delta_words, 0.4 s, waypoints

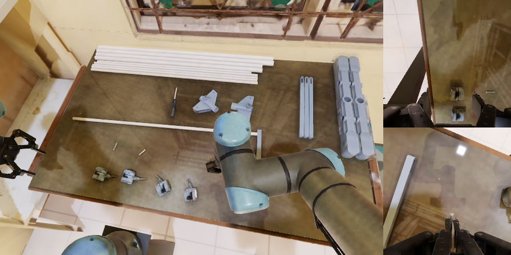R 43 732 206, 0 100 0, -98 0 -19, 5. L -545 640 220, 42 91 -8, 21 -1 98, 65. Camera 811, -8 89 45, 100 9 0

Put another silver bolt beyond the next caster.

R left 144 down 5 away 65 tipaway 0 close 5 L right 0 open 1
